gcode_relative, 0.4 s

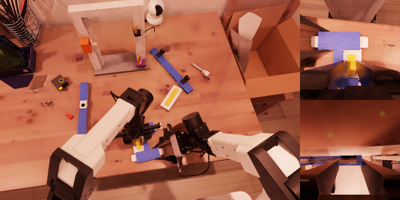R 255 -51 14, -7 87 -49, -100 -7 2, 38. L 299 11 26, -34 -3 -94, -8 100 0, 24. Camera 152 -4 752, 40 -7 -91, -16 -99 0

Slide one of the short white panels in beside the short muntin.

T1 G91 G1 X3.4 Y0.2 Z0.0 A0.0 B0.0 C0.0 S0.0
T2 G91 G1 X0.2 Y0.3 Z13.2 A0.0 B0.0 C0.0 S23.0
